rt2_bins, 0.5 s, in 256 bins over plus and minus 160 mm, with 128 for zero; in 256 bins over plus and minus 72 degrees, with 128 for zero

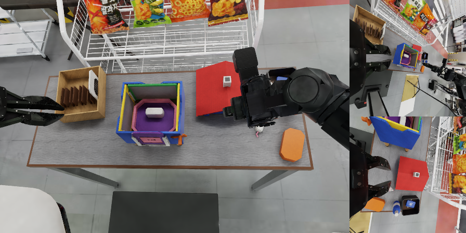R 425 -299 137, 31 4 -95, 14 -99 0, 41. L 386 177 284, 16 -68 -71, -97 -23 0, 18. Camera 135 -192 839, 37 11 -92, 0 -99 -12

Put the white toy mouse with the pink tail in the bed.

0 121 73 83 128 128 84 140 128 128 128 128 128 128 202
